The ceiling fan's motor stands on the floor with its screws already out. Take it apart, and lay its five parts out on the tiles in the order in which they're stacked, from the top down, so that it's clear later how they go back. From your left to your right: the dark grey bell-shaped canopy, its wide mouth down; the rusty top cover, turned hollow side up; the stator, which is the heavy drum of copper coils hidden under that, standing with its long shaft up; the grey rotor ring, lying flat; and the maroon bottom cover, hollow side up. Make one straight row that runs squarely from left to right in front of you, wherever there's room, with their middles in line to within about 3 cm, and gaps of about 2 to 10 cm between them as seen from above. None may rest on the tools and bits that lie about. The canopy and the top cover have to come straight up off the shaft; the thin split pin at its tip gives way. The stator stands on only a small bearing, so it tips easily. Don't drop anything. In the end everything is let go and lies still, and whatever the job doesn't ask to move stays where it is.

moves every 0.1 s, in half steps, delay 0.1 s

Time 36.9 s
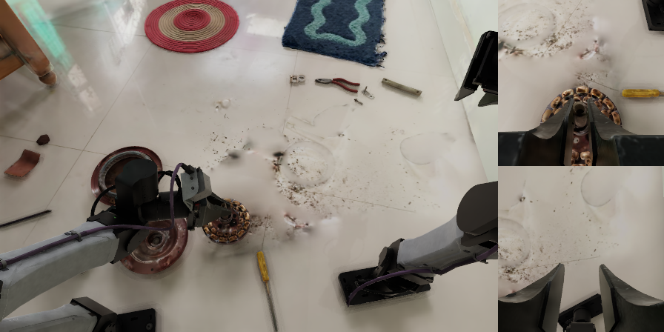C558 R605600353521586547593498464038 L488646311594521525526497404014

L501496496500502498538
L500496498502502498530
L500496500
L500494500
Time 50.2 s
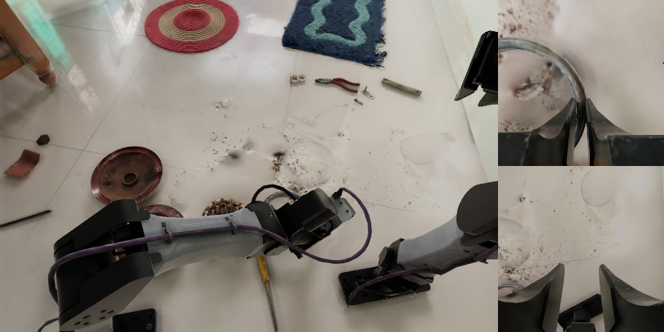C558 R605600353521586547593498463038 L534669300556576532549501413011

L543482520514502478491
L540484517514502480491
L531486510511504486491
L524490504506504489491
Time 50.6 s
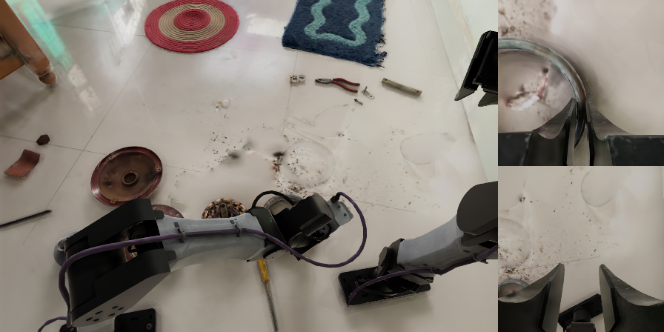C558 R605600353521586547593498463038 L536672301558574533549501413011

L513488498503502494491
L506488491498502498491
L502492500500500500491
L498496510500496500491
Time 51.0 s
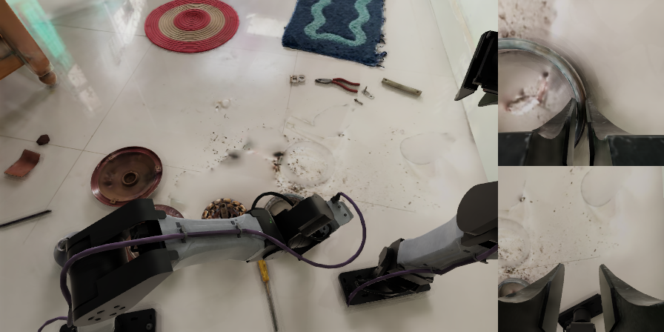C558 R605600353521586547593498463038 L536673301559574534549501413011

L499496508
L501496506
L501496504
L501496504
L501496504
L501496504
L501496504
L501496504
L499496504
L501496504
L501496504
L502496502
L502496502
L502496502
L502496502500500500525
L502496502500500500525
L502496500500500500520
L502496498
L505496495
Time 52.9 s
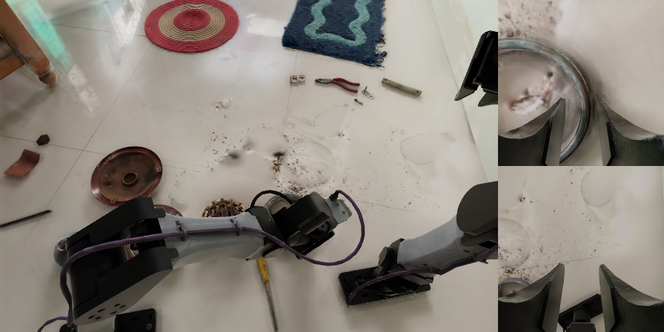C558 R605600353521586547593498463038 L536673302558574534550501413034

L505496495
L505496495
L509462497503500496500
L512428500503500492500
L508398499503500492500
L498374498503500494500
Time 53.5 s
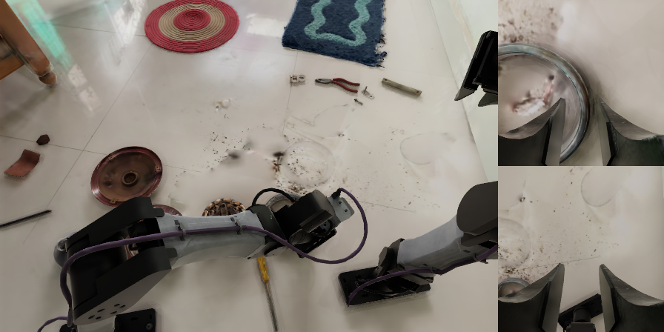C558 R605600353521586547593498463038 L538669303559573534550501413034

L477362512503494492500
L457366527505490493500
L411404555502480498506
L375438575501472504506
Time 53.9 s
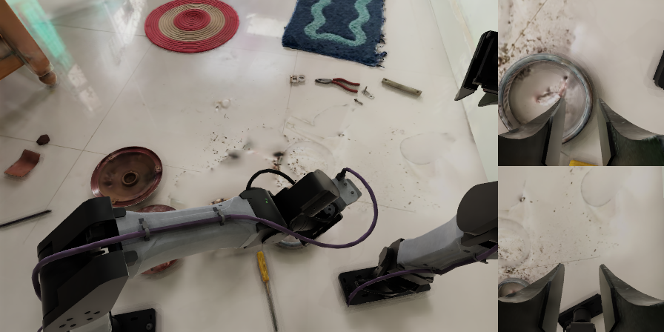C558 R605600353521586547593498463038 L534652308560570539554500416036

L360448591501466504509
L354450590501466504505
L358450580504464501508
L355450572506464499505
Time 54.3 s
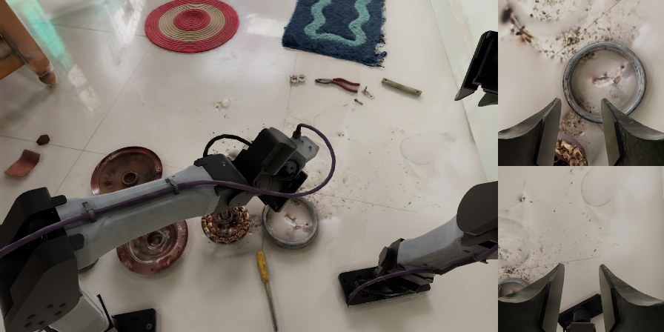C558 R605600353521586547593498463038 L513645327550570552572500430046

L354458557509460496507
L353462551514456492500
L346476531516452493507
L344480523518448491500
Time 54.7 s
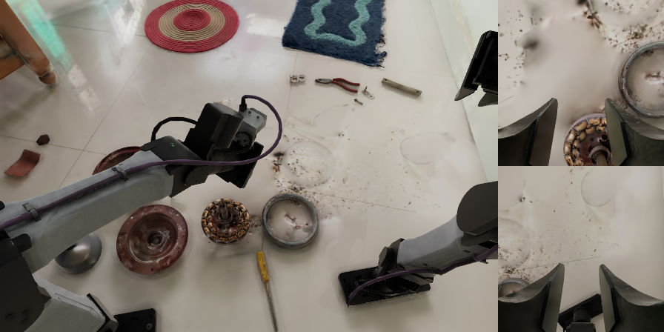C558 R605600353521586547593498463038 L488642337536568563586502449054

L337486513522446490506
L333490511526442488500
L330494506528442491506
L332494506530442491505
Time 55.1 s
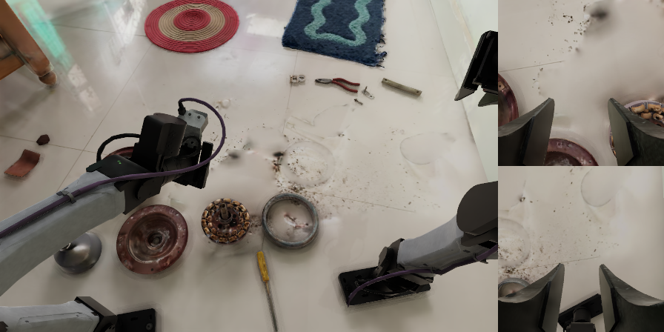C558 R605600353521586547593498463038 L459646337516565575597503477060

L336494509530442491507
L338494509530444491500
L363512516523458494500
L387528520517474497500
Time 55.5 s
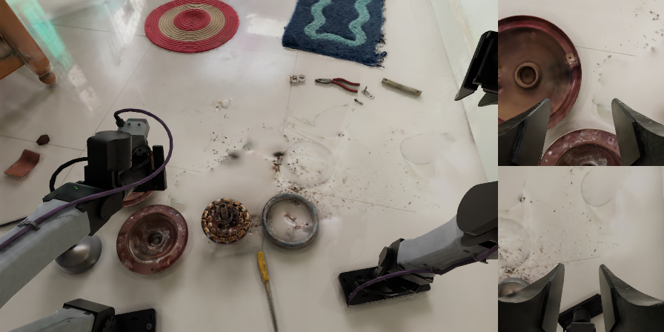C558 R605600353521586547593498463038 L431650337491559580600502510067

L413530529514490499500
L429532536512500500500
L455522535512506500500
L474508532514510501500
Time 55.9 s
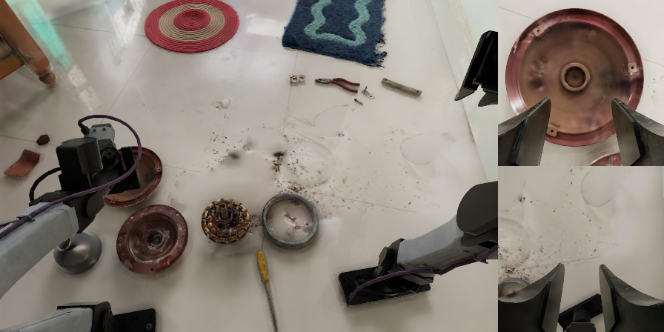C558 R605600353521586547593498463038 L414657341482559579598501522067

L496494524514512501500
L505490515512512500500
L513490508510512502500
L513492506510510502500
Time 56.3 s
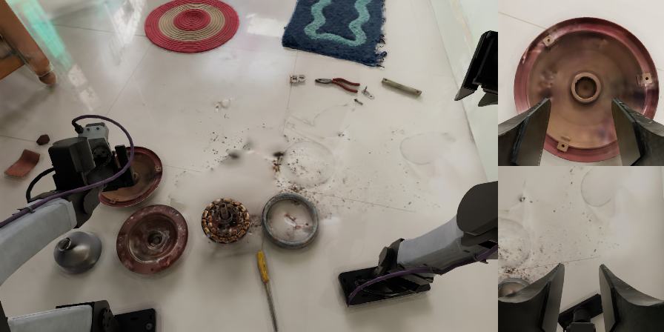C558 R605600353521586547593498463038 L412658343483557581598500520067

L511494504508508501500
L511496504508508501500
L512496502506508501500
L512498500506508499500
